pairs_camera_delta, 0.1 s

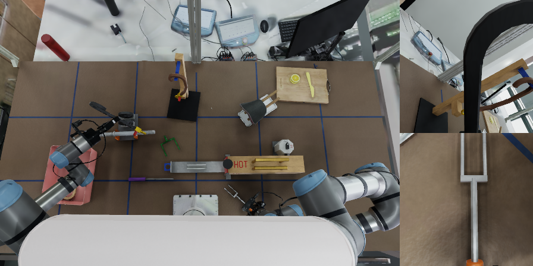R 295 439 1369, -9 11 99, 67 -72 15, 45. L -407 -66 1158, 66 -61 45, 55 -2 -84, 14. Camera 1460, 0 -23 -97

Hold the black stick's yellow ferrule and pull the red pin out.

R: position x=-1 y=-19 z=-70 rotation rx=+0.4 ry=-0.4 rz=+0.1 grip=+1 | L: position x=+0 y=+0 z=+0 rotation rx=+0.0 ry=-0.1 rz=+0.0 grip=-14
